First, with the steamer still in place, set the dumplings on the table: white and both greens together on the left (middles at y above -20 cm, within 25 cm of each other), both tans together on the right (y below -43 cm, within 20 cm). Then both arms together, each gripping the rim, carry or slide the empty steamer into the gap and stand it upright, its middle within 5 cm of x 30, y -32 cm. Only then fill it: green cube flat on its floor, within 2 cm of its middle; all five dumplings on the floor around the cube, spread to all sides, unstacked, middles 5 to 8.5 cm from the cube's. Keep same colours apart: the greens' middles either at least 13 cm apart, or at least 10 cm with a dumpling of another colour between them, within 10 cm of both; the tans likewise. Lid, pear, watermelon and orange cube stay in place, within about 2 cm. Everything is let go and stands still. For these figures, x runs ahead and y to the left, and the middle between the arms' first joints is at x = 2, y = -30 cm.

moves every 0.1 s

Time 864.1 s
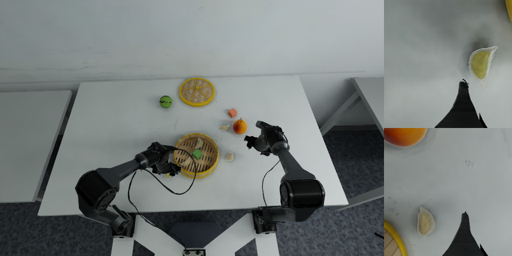C559 R568726356500598518588509453053 L464737331501600498599499484053

L496500503
L497500502
L498500501
hold
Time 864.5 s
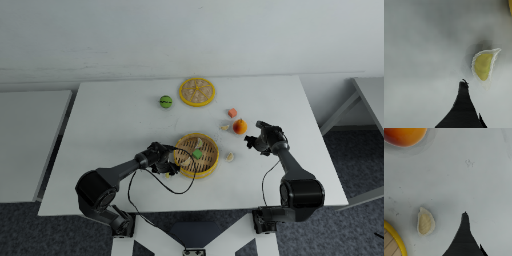C559 R568726356500598518588509453053 L463737332500600499599500485053

hold
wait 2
L500509500
L501516501
L501520502500499500500
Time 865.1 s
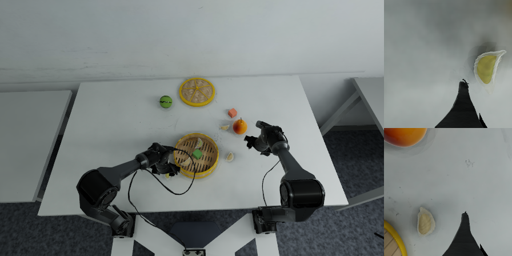C559 R568726356500598518588509453053 L463740332499600499599500485053

L501519502
L501515502
L501512502
L501511502
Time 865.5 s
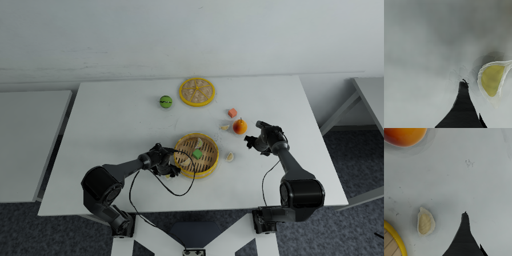C559 R568726356500598518588509453053 L463745332499600499599500486053

L501510501500499500500
L501510501
L501510501
L501507501
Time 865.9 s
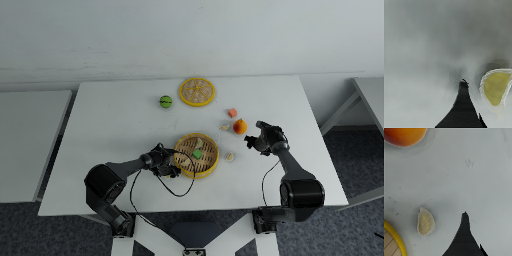C559 R568726356500598518588509453053 L463748332499600499599500487053

L501504500
hold
hold
hold
L500501500500500500495
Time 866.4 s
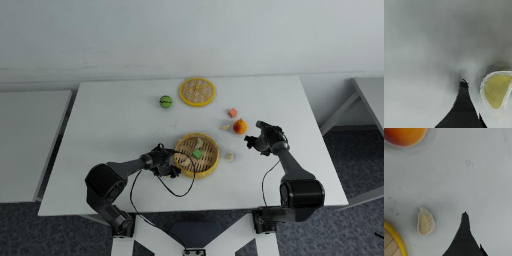C559 R568726356500598518588509453053 L463748333499600499599500487053

L500501500500500500495
L500500500500500500490
L500500500500500500490
L500500500500500500490
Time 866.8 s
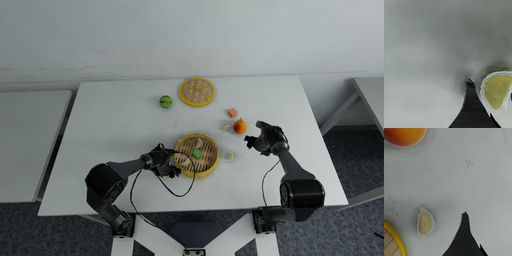C559 R568726356500598518588509453053 L463749333499600499599500487040

L500500500500500500490
L500500500500500500490
L500500500500500500490
L500500500500500500490
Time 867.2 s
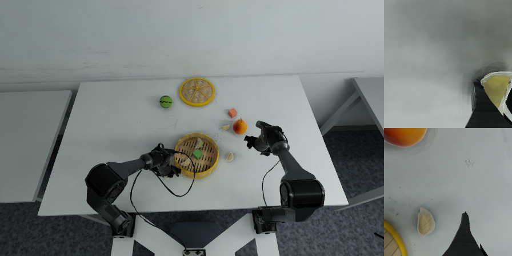C559 R568726356500598518588509453053 L463749333500600499599500487026

L500500500500500500490
L500500500500500500490
L500500500500500500490
L500500500500500500495
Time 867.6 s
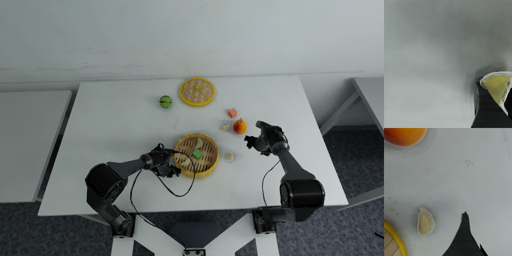C559 R568726356500598518588509453053 L463749333500600499599500487023

L500486500500499500495
L500473500500498500495
L503461501500495500505
L505455502500493500500
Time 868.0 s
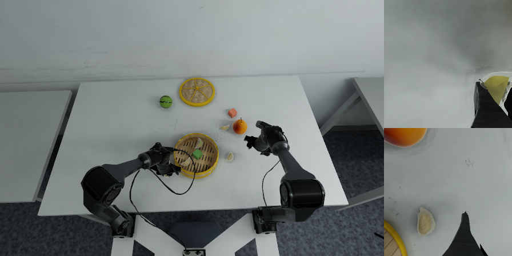C559 R568726356500598518588509453053 L463742333499600499600501491023

L511456503500491499500
L517458503501490499500
L526465503501490499500
L532471503501490500500
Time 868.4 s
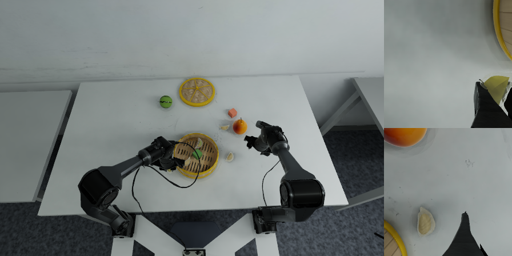C559 R568726356500598518588509453053 L469730334500600499600500502023

L536480505500490500500
L538488505500490500500
L539494505500490500500
L540495505500490500500
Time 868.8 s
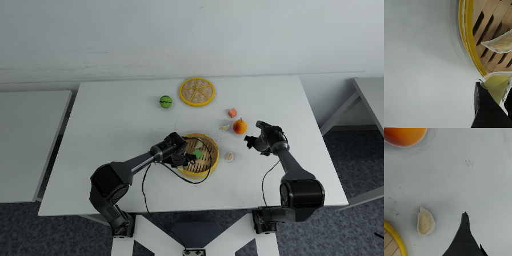C559 R568726356500598518588509453053 L481728336500600499599500513023

L540497505500490499500
L540499505501490498500
L540503505502490498500
L539507504501490498500
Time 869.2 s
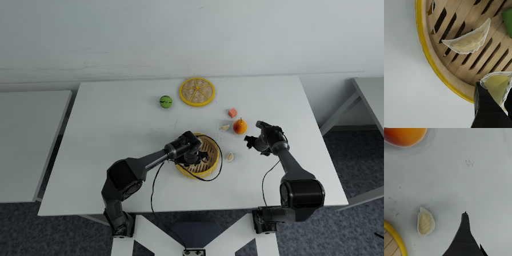C559 R568726356500598518588509453053 L494729338501600500597499524023

L526504503501494498500
L520508503500494500500
L518510503499494501500
L519512503499494502500
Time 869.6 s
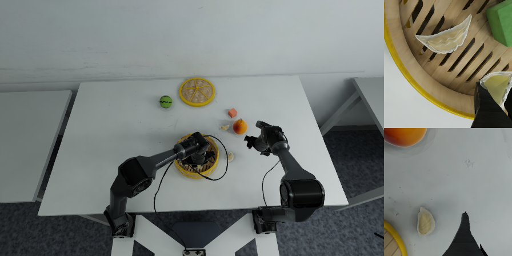C559 R568726356500598518588509453053 L501734340500600500595500532023

L513507501499497501500
L508506499
L505506499500499500500
L505506500
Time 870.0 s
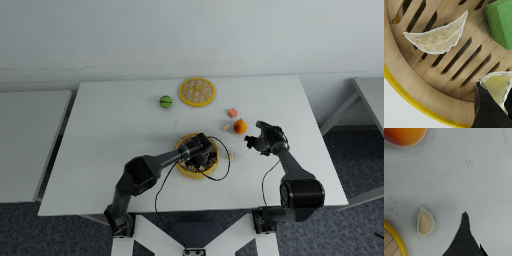C559 R568726356500598518588509453053 L503738340498600498594502534023

L505507500
L504507500
L504507499
L503507498
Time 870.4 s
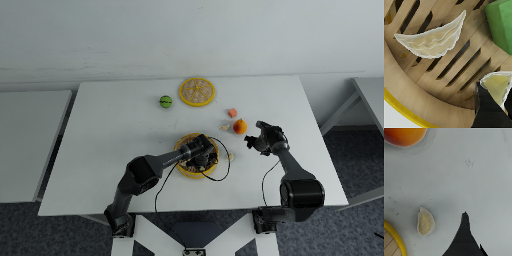C559 R568726356500598518588509453053 L503740340498600499594502535023

L503506498
L502503499
L502501499
L502499499
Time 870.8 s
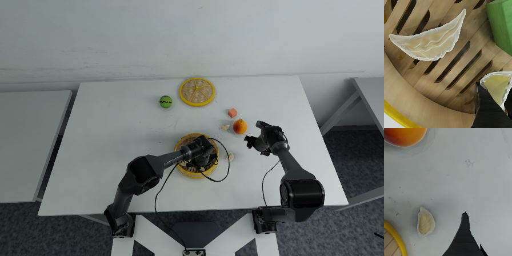C559 R568726356500598518588509453053 L504742340498600499594502535023

L502499499
L502499498
L502498498
L501498499
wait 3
R495502500 L501499500500499499532
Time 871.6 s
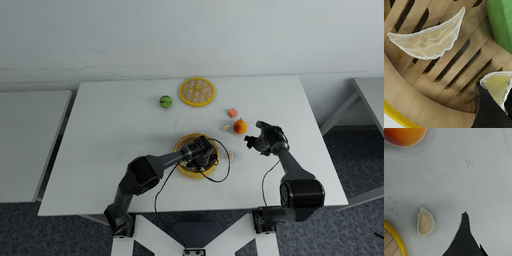C559 R568726356500598518588509453053 L504742340498600499594502535028

R490504500499500500500 L501499500500499499532
R486506499498501499500 L500498500500499500520
R485508499
R485509499497500498500 L499485500500500499500
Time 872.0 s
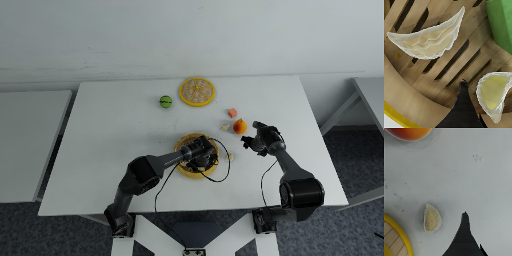C559 R564727355500598518588508453053 L504742340499600499594501535053

R486510500497500498500 L499472500501501499500
R485510500497500498500 L491465499503503498500
R485509500 L484463499504505497500
R485508501498500499500 L474471498505507497500
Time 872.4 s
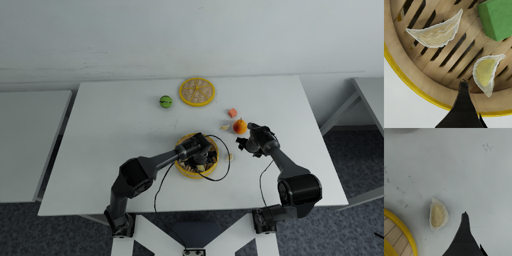C559 R559729355502599515588506452053 L502731339503600502594497533053

R485508501498500499500 L465479498505508499500
R484508502498500498500 L461486499506507499500
R484508503 L461489501507507498500
R484507503498500498500 L461491501507507497500
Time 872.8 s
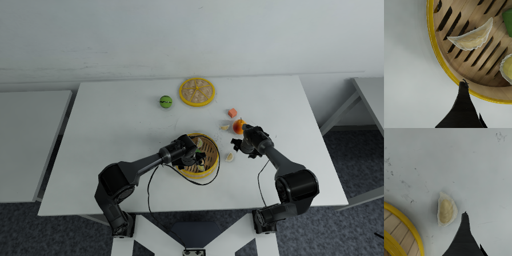C559 R554732354503599512588504452053 L489726337505600507597493525053

R485507503 L462493501507508497500
R484507503498499499500 L462493501507508497500
R484508501 L462493501507508497500
R484508501498500498500 L461493500508507498500
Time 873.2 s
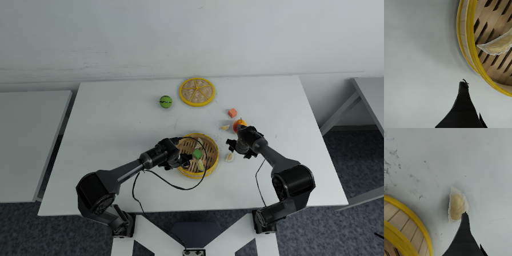C559 R549734354503599511588502452053 L477723336509599514598488517053

R484508501498500498500 L461493500508507498500
R485507502 L464493500507507498500
R487506501498500498500 L469494501506506498500
R490505501 L475495501505506499500
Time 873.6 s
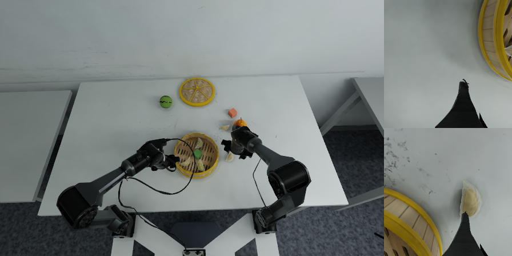C559 R544735354504599510588501452053 L465721335512597520598486510053

R493504501 L485497501503504499500
R495504501 L488498500502503499500
R495504500 L489498500502502498500
R495504500498499498500 L489498500502502498500
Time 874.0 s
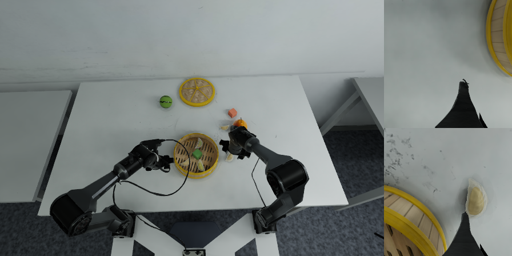C559 R542736354504600509588501452053 L460720335514596523599485506053

R495504501 L491498500502502499500
R496503501 L492498500
R496503500 L492498500502502499500
R497503500 L492498500
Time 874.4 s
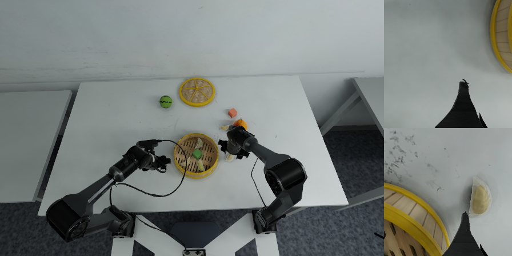C559 R541736355504600508588500452053 L457719335514596524599484504053

R497503500 L494499500
R498503500 L497500501
R499503500
R499503500
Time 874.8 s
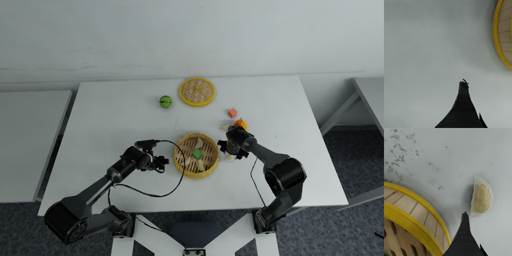C559 R541737354504600508588500452053 L456719334515596525599484503053

R500502500
R500502500
hold
hold
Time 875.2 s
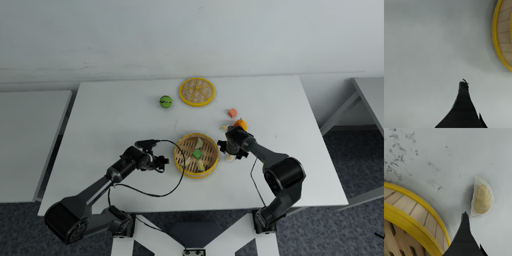C559 R541737354505600508588499452053 L456719335515596525599483503053

hold
R500509501
R500517502
R500521502
